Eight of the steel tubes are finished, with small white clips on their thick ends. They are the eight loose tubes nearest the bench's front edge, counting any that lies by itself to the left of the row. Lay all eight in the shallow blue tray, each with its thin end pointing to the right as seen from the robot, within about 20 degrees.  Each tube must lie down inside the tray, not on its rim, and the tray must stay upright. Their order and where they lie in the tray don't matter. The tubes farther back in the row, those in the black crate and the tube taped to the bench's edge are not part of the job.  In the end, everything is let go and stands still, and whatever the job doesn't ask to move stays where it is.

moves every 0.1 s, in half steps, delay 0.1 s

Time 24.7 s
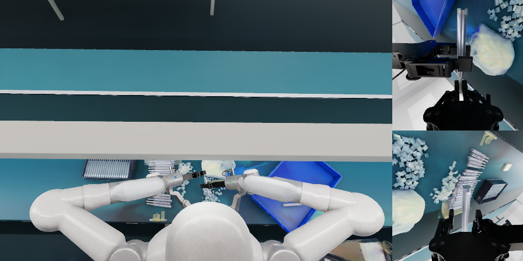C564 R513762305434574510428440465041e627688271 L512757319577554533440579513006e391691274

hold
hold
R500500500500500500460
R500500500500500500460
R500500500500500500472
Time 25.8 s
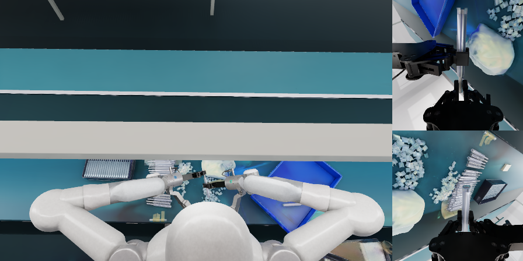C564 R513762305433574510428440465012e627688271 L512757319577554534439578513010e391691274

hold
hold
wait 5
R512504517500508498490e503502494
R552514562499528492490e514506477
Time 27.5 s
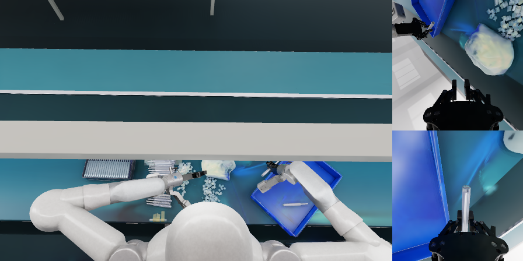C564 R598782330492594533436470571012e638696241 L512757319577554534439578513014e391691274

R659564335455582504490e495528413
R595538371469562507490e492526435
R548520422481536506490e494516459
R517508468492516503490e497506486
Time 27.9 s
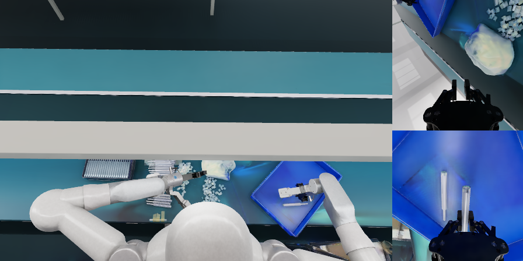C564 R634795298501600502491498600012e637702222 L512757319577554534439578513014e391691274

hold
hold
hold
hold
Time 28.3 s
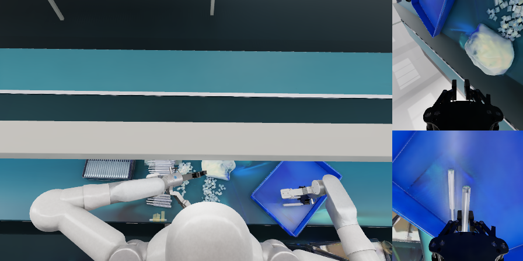C564 R635796296500600500495500600012e637703221 L512757319577554534439578513014e391691274

L487508509496494502500e498500496
L454532534487476507500e493500489
L405564561477452514500e488502481
L354594568464432520500e483502470
L314616550453418525500e480502464
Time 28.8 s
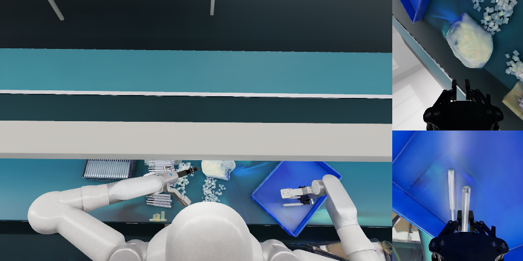C564 R635796296500600500495500600012e637703221 L499767327564564543434574487014e390692272

L286628513445412529500e478504460
L279630462437410528500e478504458
L293616417435412526500e480506458
L327592384436420522500e482506460
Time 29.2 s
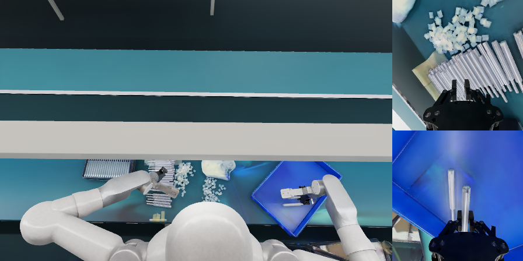C564 R635796296500600500495500600012e637703221 L456794324520591535452540422014e386692265

L370566376442432516500e485506464
L412540395455448512500e489506473
L454520433473470505500e494504481
L484506476490488501500e497500492
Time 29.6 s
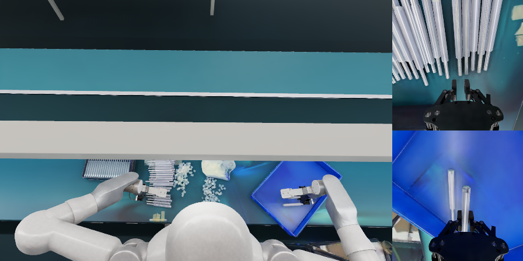C564 R635796296500600500495500600012e637703221 L432807301500600502489502401014e383694259

L496500496
hold
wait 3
R500512500 L500504502
R500524500 L500510502
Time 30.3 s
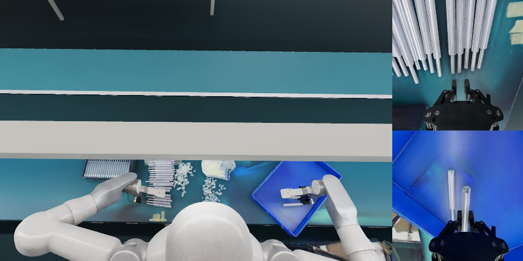C564 R635796296500600500495500600012e637702221 L430807299500600500493499400014e383694258

R500532496 L500516502
R502532496 L502514500
R502530496 L502512498
R502530496 L502510498
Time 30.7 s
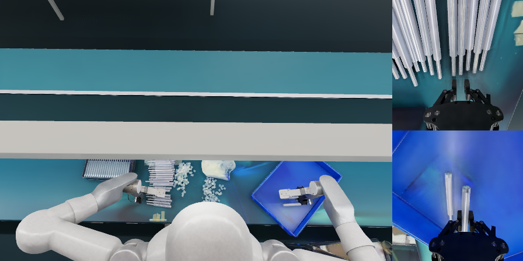C564 R635801296500600501495499600012e638701224 L430810300500600500493500400014e383694260

R500530496 L502512500
R503530494 L504512500e508494517
R503524494e501504508 L508508499e508492519
R502518496 L512504499
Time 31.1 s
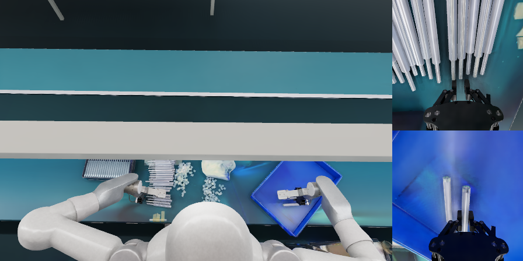C564 R635807296500600500495500600012e638700227 L431812300500600499493499400014e384694262

R503508506 L514500501
R502506504 L518500498
R502504500500500500514 L518502498
R502502498500500500510 L518502498
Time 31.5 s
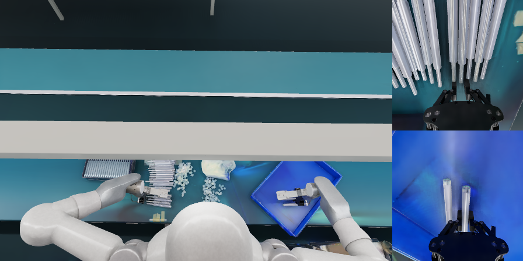C564 R635809296500600500495500600012e638701228 L433812300500600500493500400014e385694264

R502502498500498500508 L510502497
L504504498
R502494498 L502504498500500500486
R502486498 L502502498500500500486
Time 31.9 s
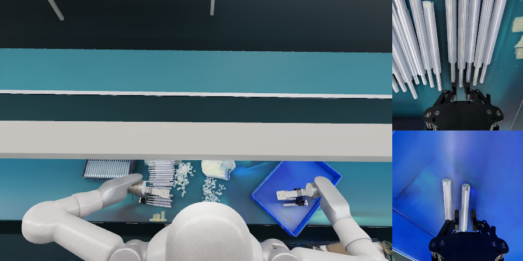C564 R635809296500600500495500600021e638701228 L435812299500600500493500400010e386694266

R500478502 L502502500500502500494
R500476504 L502502500500502500495
R500474504502500500520 L502498500500500500495
R500474504502500500520 L502494498500500500495
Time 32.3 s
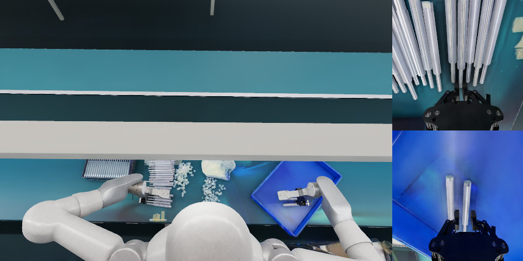C564 R635806295500600500495500600024e638702225 L435812300500600500493500400005e386694266

R500476502500500500514 L502492500
R500474502 L500484502
R500470504 L500478502
R500478504 L500482502
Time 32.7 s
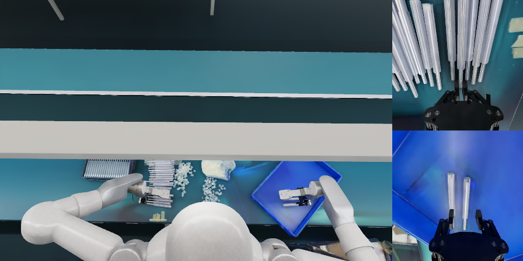C564 R635801295500600499495501600041e637703223 L435810299500600499493499400006e386694265

R500478504 L500482502
R502472502 L498480500
R502476504 L500484502
R500490504 L500490502
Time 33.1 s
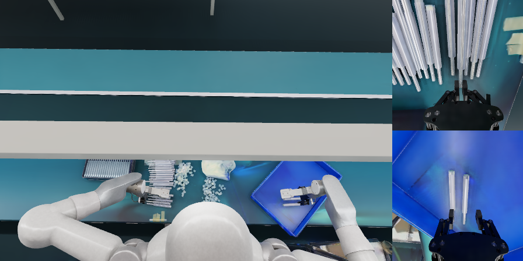C564 R635796295500600499495501600041e637704221 L435807299500600499493499400006e385692263

L498492500
L498490502
Re502490500 L500490502
Re502490500 L500492502
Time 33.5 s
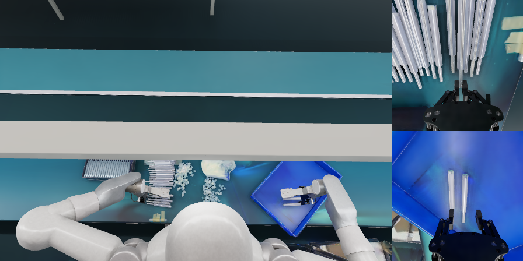C564 R635795296500600499495501600041e637705220 L435805299500600499493499400006e385692262

L500492500
L498492500
L500496500
hold
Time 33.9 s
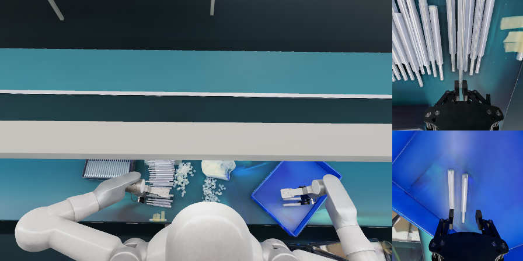C564 R635795296500600500495500600041e637704221 L435804299500600499493499400006e384691261

hold
hold
R494494516504494498500e502498504
R474482560517476496500e504490522
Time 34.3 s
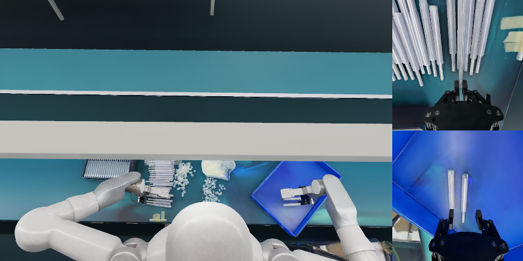C564 R635795296500600500495500600041e637704221 L435804299500600500493500400006e384691261

R434464614531450491500e507478549
R378446651539428492500e509470575
R313434656545408496500e504464597
R249426634546394503500e495464608
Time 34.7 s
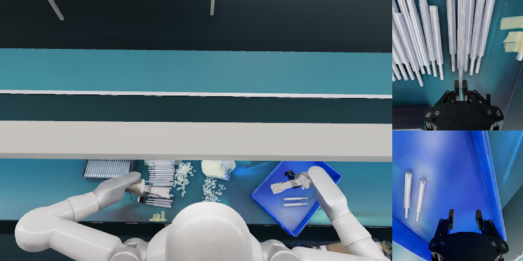C564 R622788317501598520464482592041e638699229 L435804299500600500493500400006e384691261

R194424580543386510500e486462615
R171424509538384518500e474462616
R179432435528386523500e467468609
R221444379518394522500e462474599
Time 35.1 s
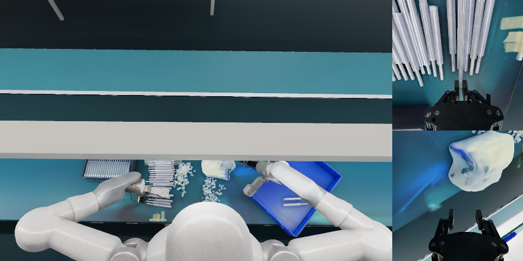C564 R563772335468586541416454530041e636692252 L435804299500600500493500400006e384691261

R280456353508408521500e461482585
R349470362502430516500e468488563
R418484411501458510500e478494536
R470494463500484502500e490498515
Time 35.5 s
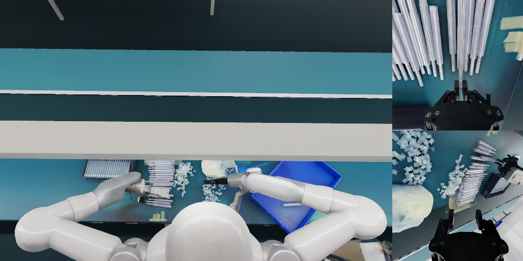C564 R515762308435574513426441468041e628688269 L435804299500600500493500400006e384691261

R495500493
hold
hold
hold
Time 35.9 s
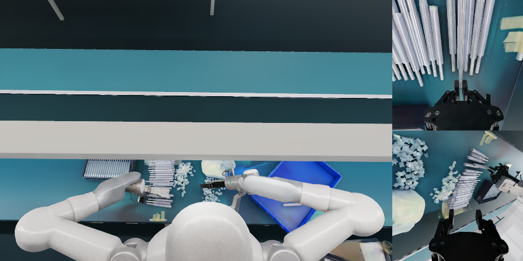C564 R513762305434574510428440466041e627688271 L435804299500600500493500400006e384691261

L505496513506504499495e498500498
L524488545519518496495e502500504
L554474584535536491495e505498513
L592456608548554487495e508498521
L627434611556568482495e512498525
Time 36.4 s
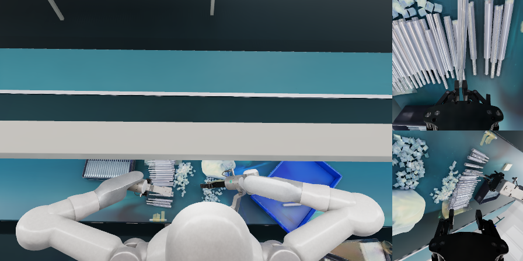C564 R513762305434574511427440466041e627688271 L440801309503599514480514403006e385691262

L661412599561576478495e513498527
L684394569561580476495e515500532
L694384528557584474495e517500532
L686386487551582475495e515500530
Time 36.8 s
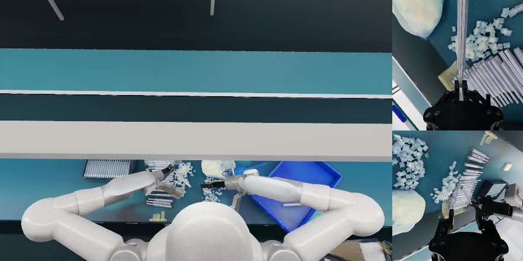C564 R513762305434574511427440466041e627688271 L477780331540579546438561450005e388691268

L661396458544574478495e515502528
L631414441536564482495e514502523
L592438443525548486495e510502517
L552466461513528493495e507502511
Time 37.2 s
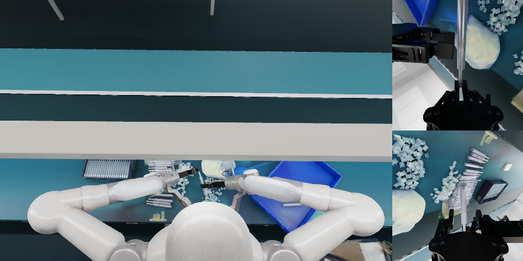C564 R513762305434574511427440466041e627688271 L508760323573557538437578504005e390691273

L520488482504512498495e504502504
L504498496
hold
hold
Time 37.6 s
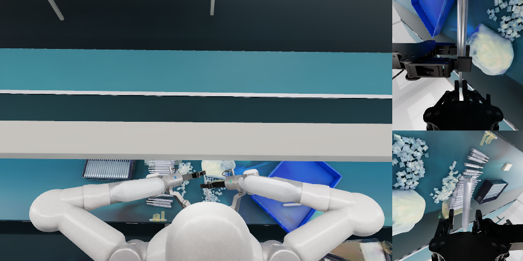C564 R513762305434574511427440466041e627688271 L512757319577554534439578513006e391691274

hold
R500500500500500500460
R500500500500500500460
R500500500500500500471
R500500500500500500489
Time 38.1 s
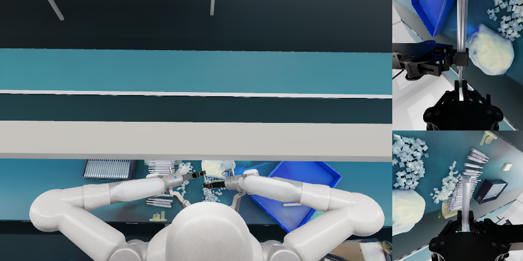C564 R513762305434574511427440465012e627688271 L512757319577554534439579513006e391691274

R500500500500500500489
R500500500500500500489
L500500500500500500514
L500500500500500500509
L500500500500500500506
hold
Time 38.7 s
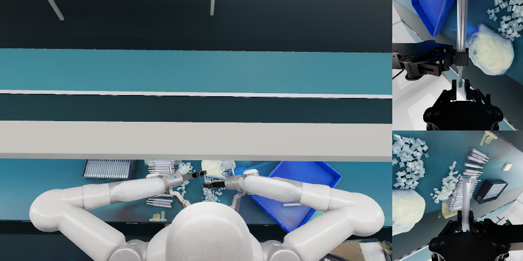C564 R513762305434574511427440465012e627688271 L512757319577554534439578513014e391691274

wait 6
R516504520500508498490e505502492
R565520573497532492490e515506475
R639538635494566483490e527510452
R721556663488592477490e535514431
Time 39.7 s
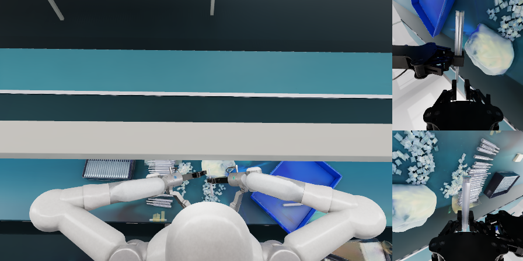C564 R522765315440578520420444479012e629689267 L512757319577554534439578513014e391691274

R795566644479610474490e537518415
R695542576485570484490e522512444
R716546530479574486490e520516438
R799568484461604484490e523524414
